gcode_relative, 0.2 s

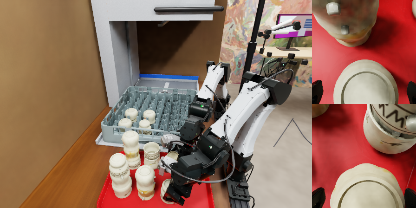R 244 230 53, 47 22 -86, 43 -90 0, 82. L 242 364 58, 56 -12 -82, -19 -98 2, 87. Camera 207 764 624, 17 -85 -49, -98 -19 -2

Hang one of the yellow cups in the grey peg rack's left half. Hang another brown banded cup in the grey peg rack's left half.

T1 G91 G1 X0.0 Y0.0 Z0.0 A0.0 B0.0 C0.0 S41.9
T2 G91 G1 X0.0 Y0.0 Z0.0 A0.0 B0.0 C0.0 S46.9
